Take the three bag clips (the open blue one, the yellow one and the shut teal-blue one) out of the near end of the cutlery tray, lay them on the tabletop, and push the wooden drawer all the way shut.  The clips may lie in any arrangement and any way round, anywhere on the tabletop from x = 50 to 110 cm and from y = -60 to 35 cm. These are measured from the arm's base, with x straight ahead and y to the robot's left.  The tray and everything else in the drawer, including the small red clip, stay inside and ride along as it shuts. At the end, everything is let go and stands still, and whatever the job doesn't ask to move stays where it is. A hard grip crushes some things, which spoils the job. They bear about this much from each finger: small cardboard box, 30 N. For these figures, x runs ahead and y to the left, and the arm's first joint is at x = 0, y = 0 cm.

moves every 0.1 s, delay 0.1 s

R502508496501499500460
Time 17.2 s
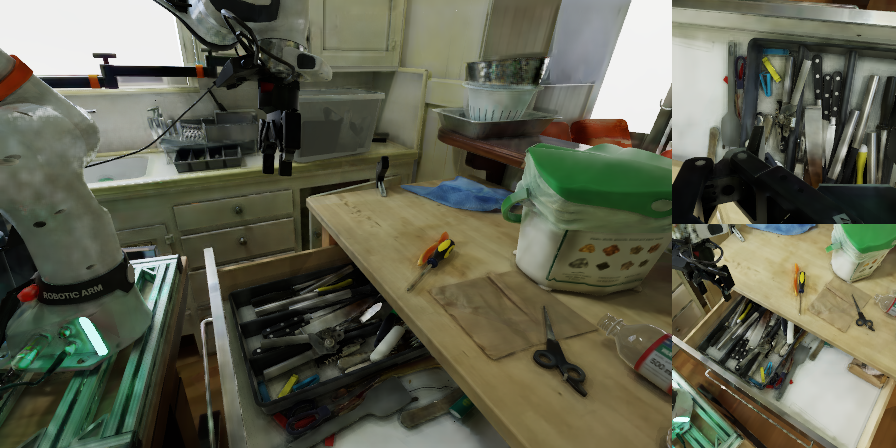C526 R475550398495595469452524584088e378449365

R504516492501498499460
R508533482503496498460
R512547473504495498460
R516561463505493497465
R518570457505492497475
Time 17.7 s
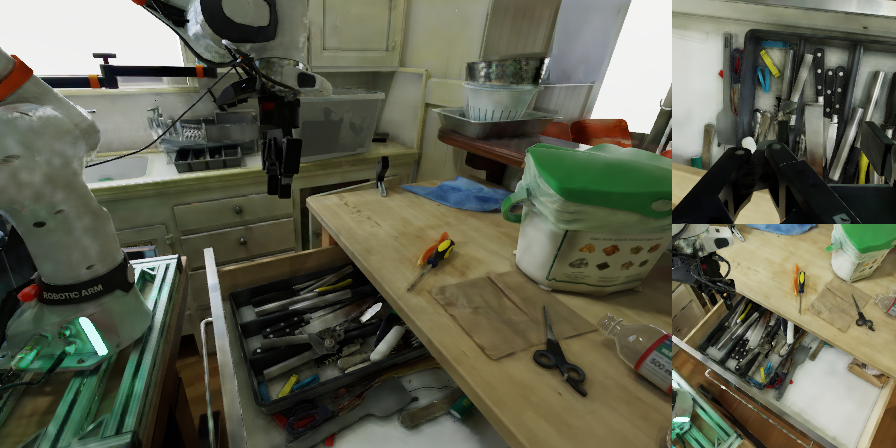C526 R477560395498596473450522584051e379449365

R518575456505491497484
R518576456506490497494
R518577457506490497500
R519577458506490498500
R518577462506490498500
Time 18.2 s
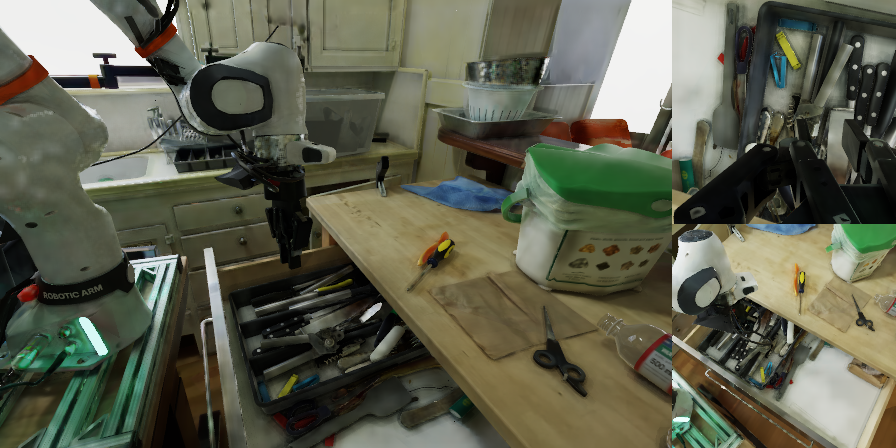C526 R483586379506598480444520580030e393447367

R518578466506490499500
R515572473505493500500
R514567481504497501500
R515562487503499501500
R517559490
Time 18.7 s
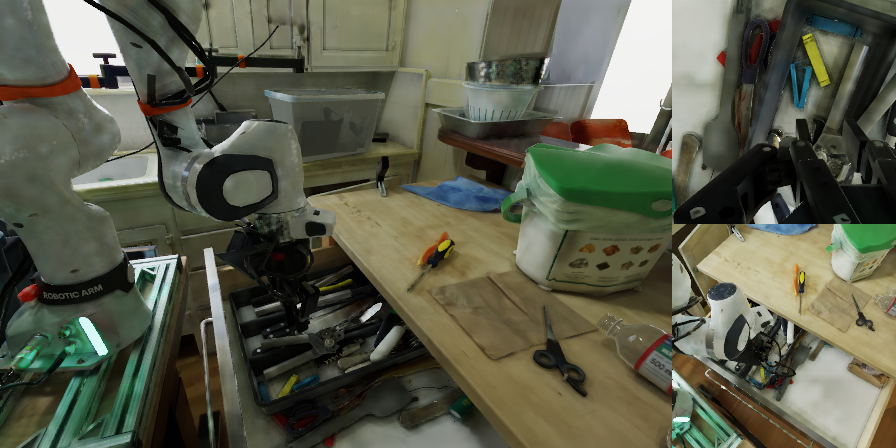C526 R487610367511598486436517575030e425451366

R516558492
R515559494
R514551496
R513544497
R512530498
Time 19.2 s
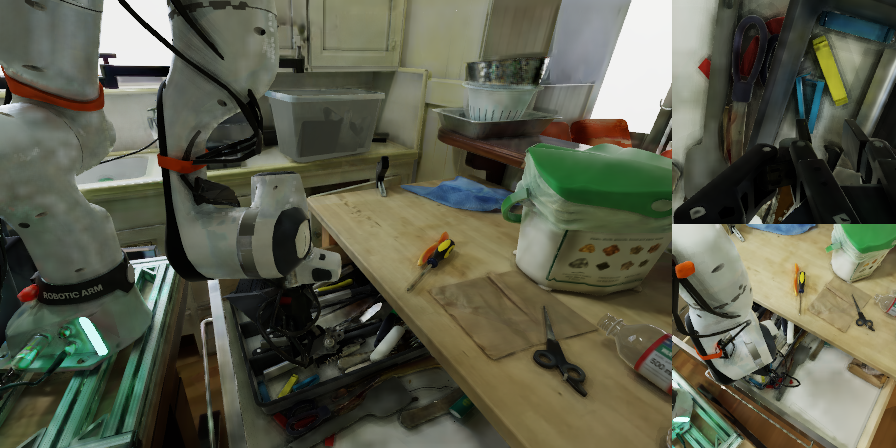C526 R489628364510599487436516575030e449463366

R510518500
R508509502
R507503502
R505501501
R504500501
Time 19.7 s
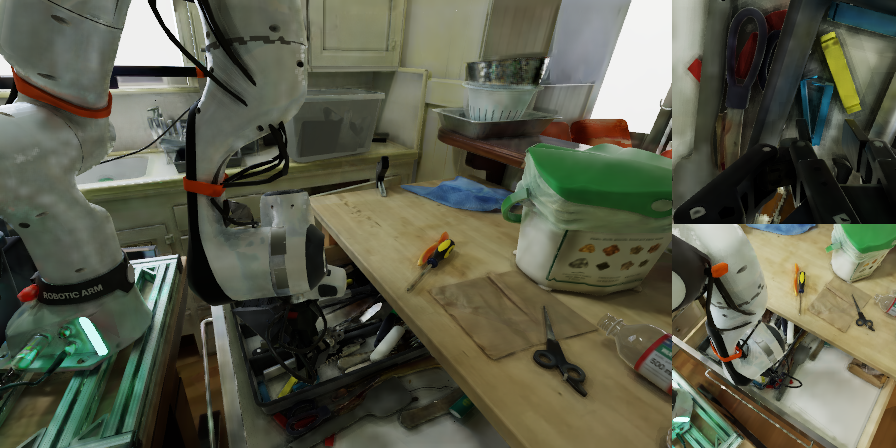C526 R491634364510599487436516575030e457469367

R503501500
R502501500
hold
hold
hold
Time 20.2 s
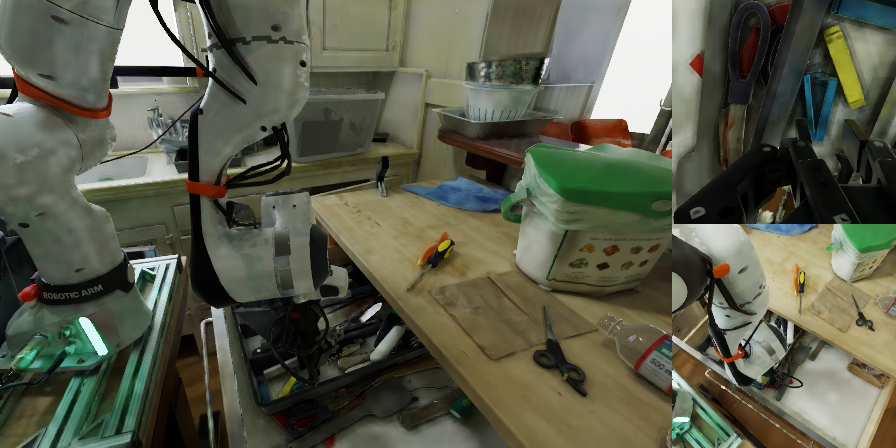C526 R492634364510599488436516575030e457469366

hold
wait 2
R502504500
R504508499
R504513498
R504517497
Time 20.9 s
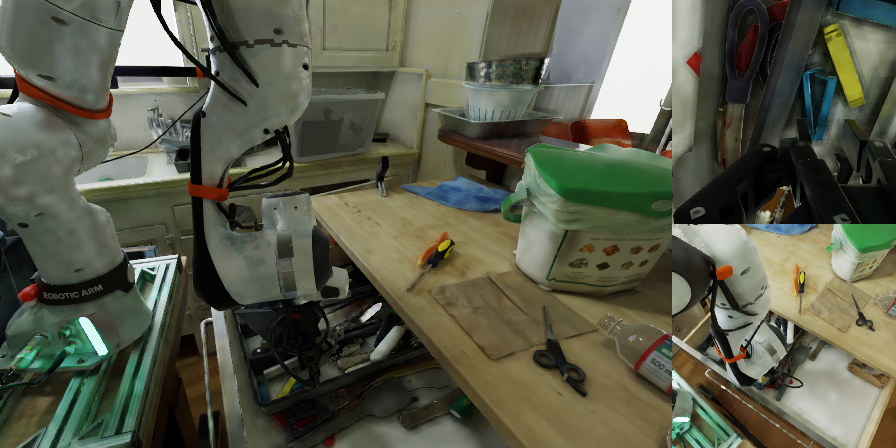C526 R492635364510599488436515575030e458470366

R503516496
R503514495
R503511496
R503508496
R503505496
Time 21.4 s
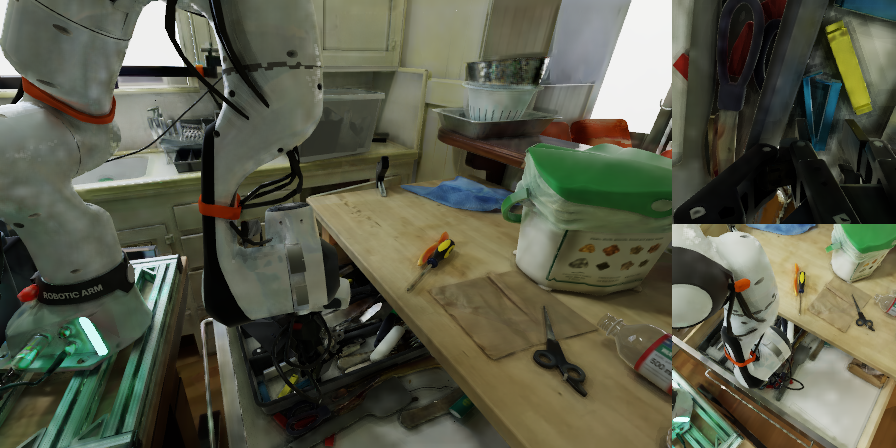C526 R492639364510599490436514575030e461474363

R502502496
R502501496
R501500496
R501500496
R501500497
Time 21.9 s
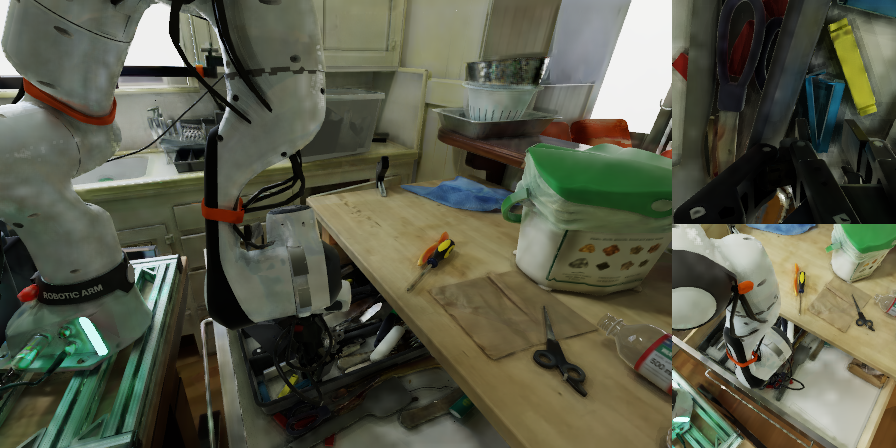C526 R493640364510599489436515575030e462475362

hold
hold
hold
hold
hold
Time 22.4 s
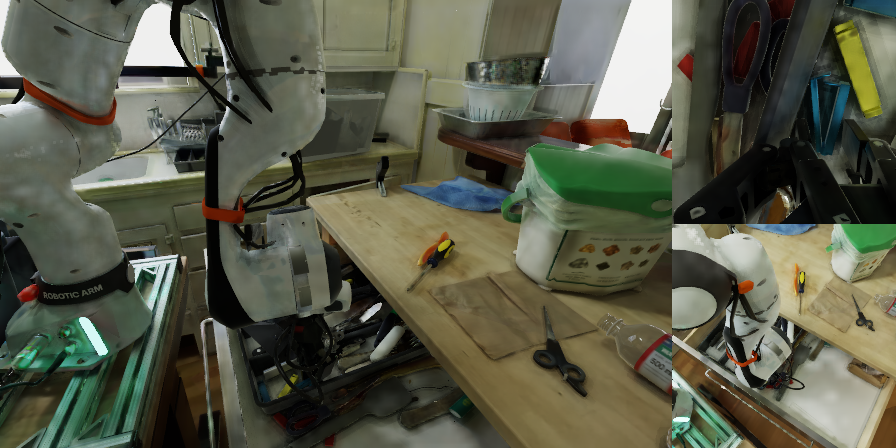C526 R493640363510599488436516575030e462475362

R499499500500501500470
R499499500500501500470
R499499500500500500473
R499499500500500500483
R499499500500500500483
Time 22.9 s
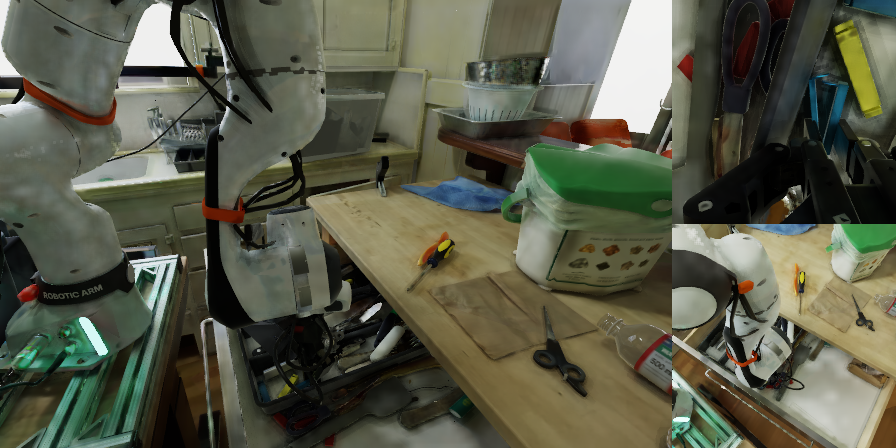C526 R493640363510599488436516575018e461474363

R499499500500500500483
R498489501
R497480503
R495461505
R496448508
R496450508
R494443514501497499490
R493438516
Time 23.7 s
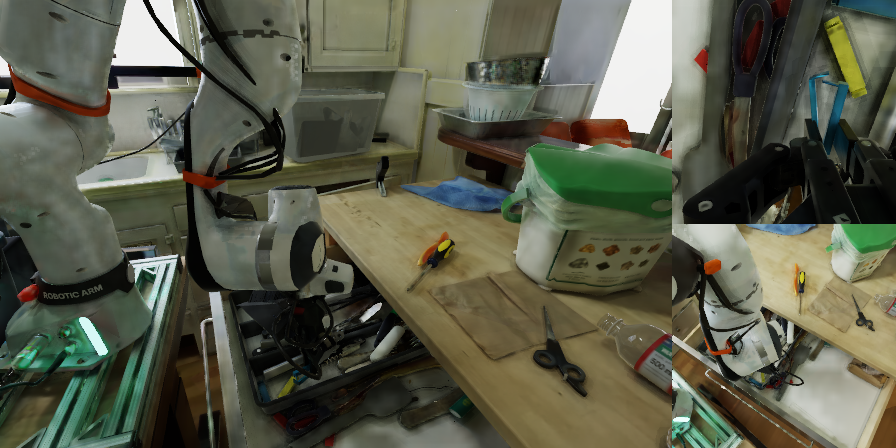C526 R493631365509599487438516577018e453466368

R496431527
R499425537
R502422547499497499490
R505423552499497499490
R509427556499497499490
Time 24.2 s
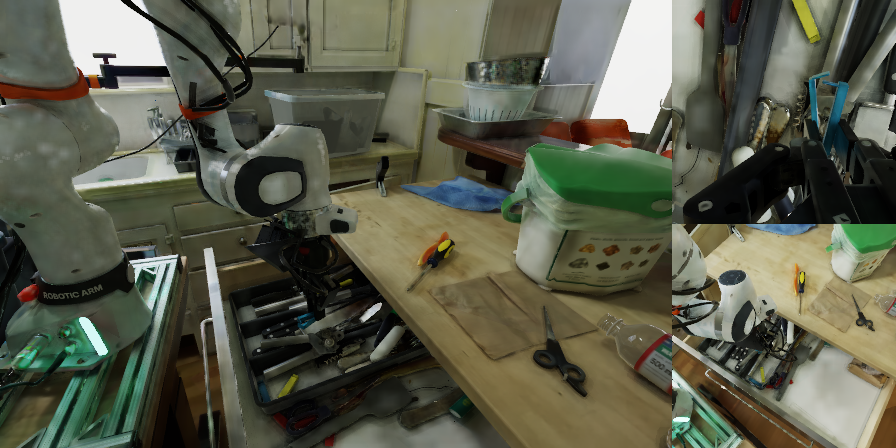C526 R495608380508599488438515577018e429452369

R514431559500497498490
R524440564500497499490
R534449569501497499490
R545464573
R553477576
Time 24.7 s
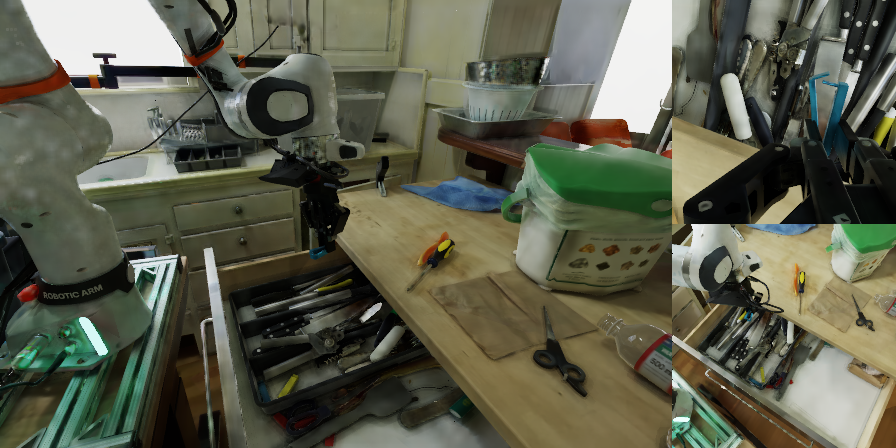C526 R501585403512598486436519575018e411447375

R559492578503501502490
R564503579503501503490
R563513572502501503490
R561519565501501503490
R549526550
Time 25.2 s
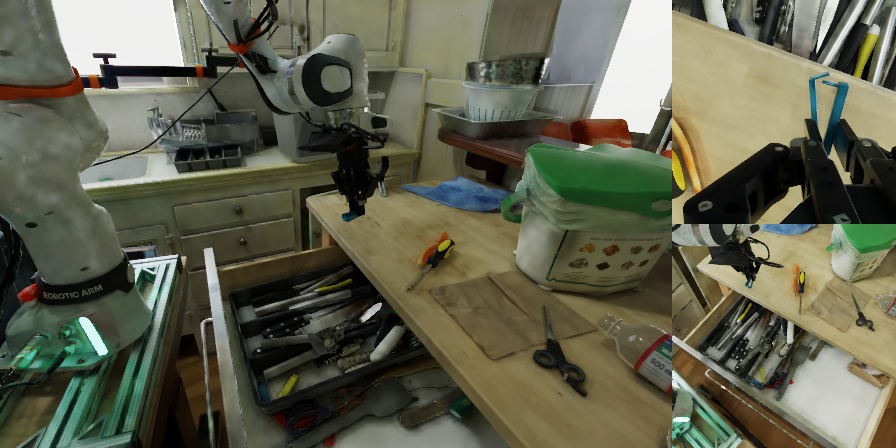C526 R517579428512598487436518575018e425451380

R538530537
R527532524
R520532515
R516524510
R514517509
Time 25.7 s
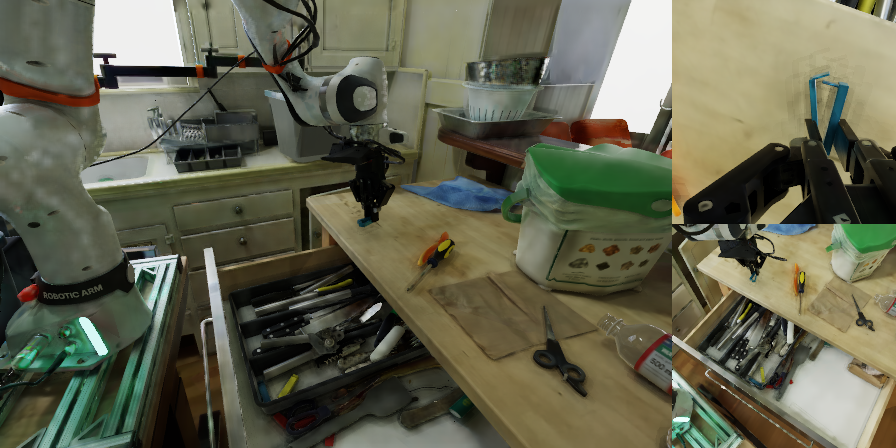C526 R526589437509599487436516575018e441459384

R513511509
R513507508
R512505508
R512504508
R512504508
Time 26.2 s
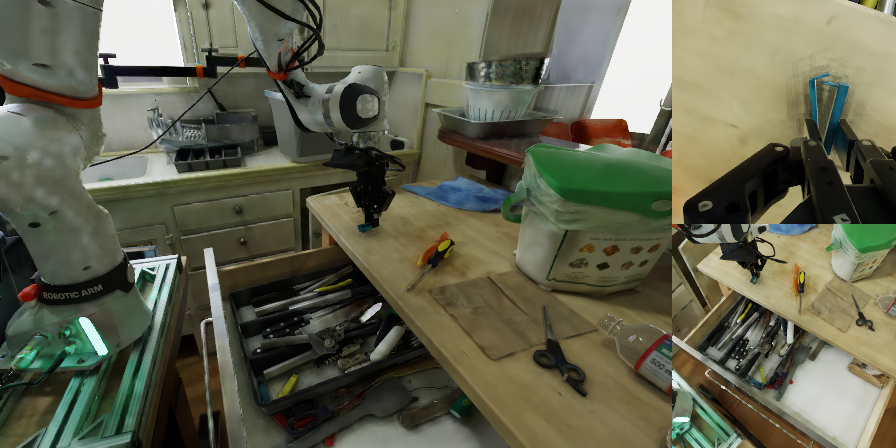C526 R526592438508599486436516576018e444461385

R512504507
R512504507
R510504506
R507504505
R504502503
R502501501
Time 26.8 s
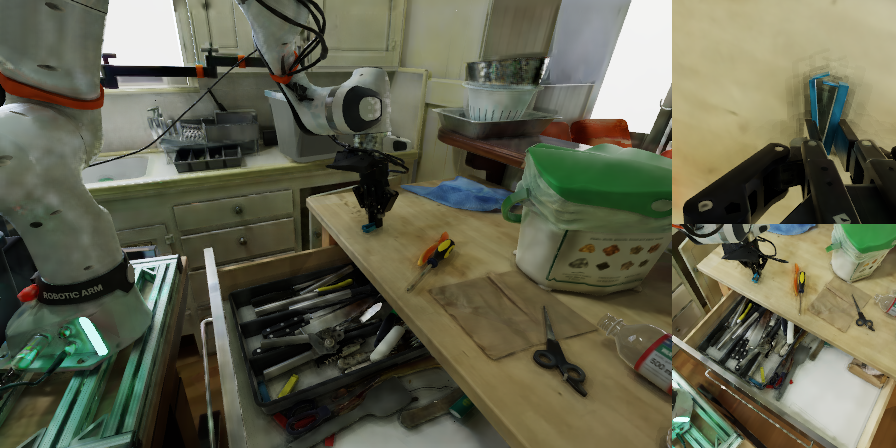C526 R529593439510599487436516575018e445462386

hold
R499498499
R499498499
R499498499
R499498499
R499498499
R499499499
R499499499
R499499499
R499499499
R499499499
R499499499
R499499499
R499499499
R499499499
R499499499
R498499499500500500514
R498499499500500500514
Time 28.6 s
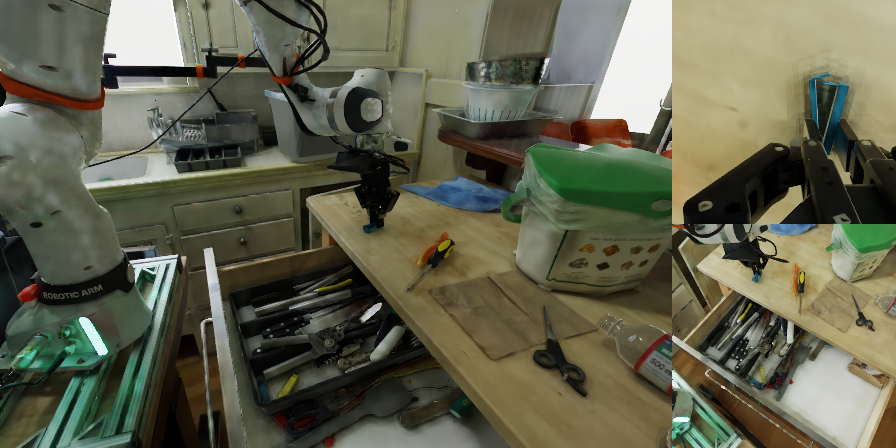C526 R530593440510599488436516576018e445462386

R497489500500500500515
R496480501500500500507
R486468492500498501493
R475459483499497503493
R458469461499494506495
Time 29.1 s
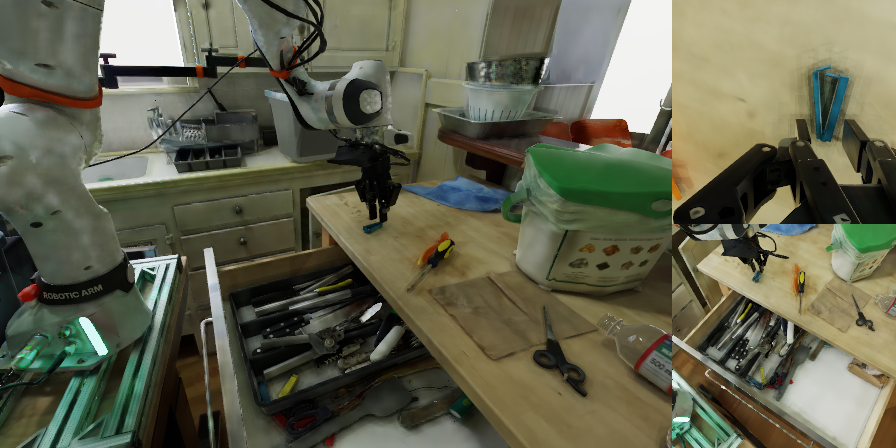C526 R530588439512598487437517575028e442460385

R445480443500491507500
R437494428500489508500
R434501423500488508500
R437509423501487507500
R441513424501487506500
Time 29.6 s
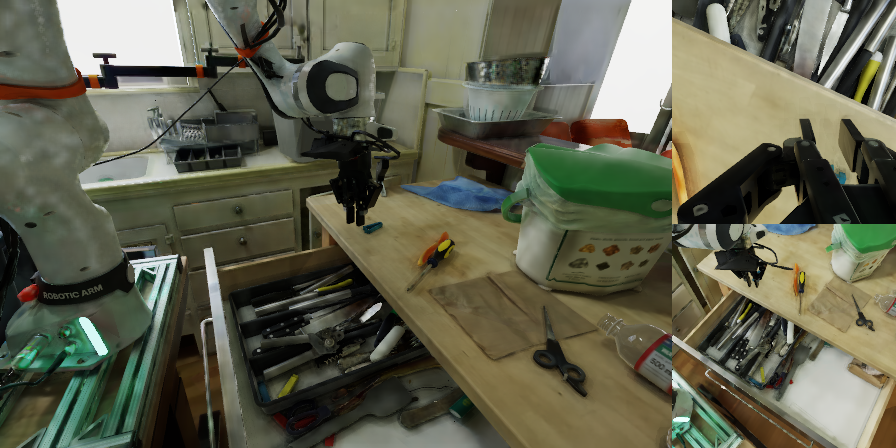C526 R512583418505599485428514568025e425451378

R447522425502486506500
R453529427502486506500
R460537429502486507500
R465543431502486507500
R471548433501485506500
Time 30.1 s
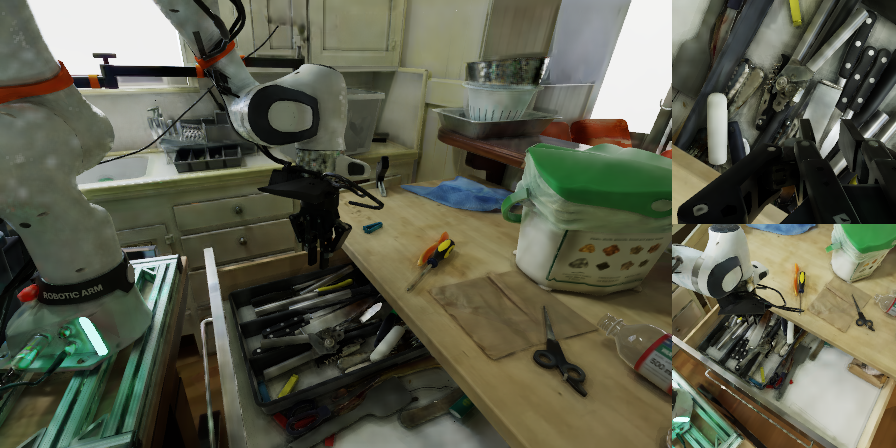C526 R493593389498599484418507557025e414448373

R475552434501485506500
R481555447501487506500
R486557458502489506500
R493558472502493504500
R496559479502495503500
